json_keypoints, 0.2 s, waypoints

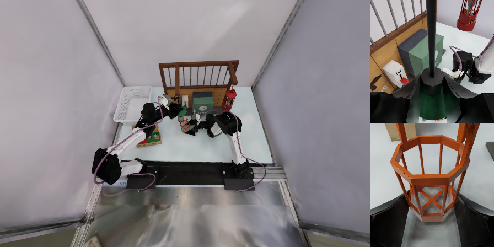R 319 25 30, -1 100 -6, 100 1 -2, 64. L 319 60 301, 58 -81 0, -81 -58 0, 30. Camera -180 7 961, 50 2 -86, 1 -100 -2
{"right": {"points": [321.1, -94.9, 36.3, 277.4, 24.3, 30.5, 361.3, 25.5, 28.8]}, "left": {"points": [249.3, 157.7, 300.7, 298.7, 45.5, 301.0, 339.4, 74.6, 301.1]}}

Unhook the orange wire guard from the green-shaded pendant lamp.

{"right": {"points": [307.7, -133.9, 52.5, 290.7, -13.6, 42.0, 333.9, -15.5, 39.9]}, "left": {"points": [249.2, 157.5, 300.7, 310.8, 54.1, 301.0, 327.0, 65.7, 301.0]}}
